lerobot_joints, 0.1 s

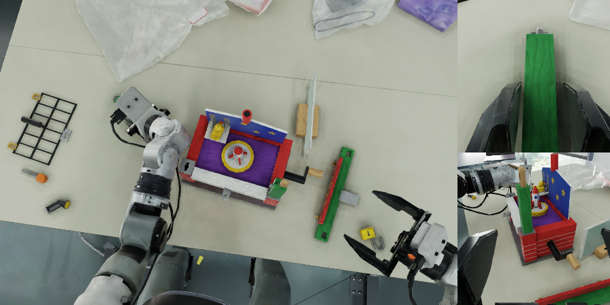R joints -57 -105 98 3 108 -47 77, 233 -220 193, 44 89 -13, 90 -44 -1, 82. L joints -55 5 12 41 -31 20 67, 397 239 12, 41 67 -62, 85 -52 0, 31. Camera 141 -16 837, 24 4 -97, 17 -98 0
{"right_j1.pos": -57.0, "right_j2.pos": -105.3, "right_j3.pos": 97.9, "right_j4.pos": 3.2, "right_j5.pos": 108.2, "right_j6.pos": -46.6, "right_j7.pos": 77.3, "right_grip.pos": 99, "left_j1.pos": -55.0, "left_j2.pos": 5.3, "left_j3.pos": 11.9, "left_j4.pos": 41.1, "left_j5.pos": -31.3, "left_j6.pos": 19.6, "left_j7.pos": 66.7, "left_grip.pos": 38}

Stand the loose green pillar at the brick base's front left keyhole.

{"right_j1.pos": -57.0, "right_j2.pos": -105.3, "right_j3.pos": 97.9, "right_j4.pos": 3.2, "right_j5.pos": 108.2, "right_j6.pos": -46.6, "right_j7.pos": 77.3, "right_grip.pos": 100, "left_j1.pos": -54.7, "left_j2.pos": 5.5, "left_j3.pos": 12.2, "left_j4.pos": 40.6, "left_j5.pos": -31.5, "left_j6.pos": 20.4, "left_j7.pos": 66.6, "left_grip.pos": 0}
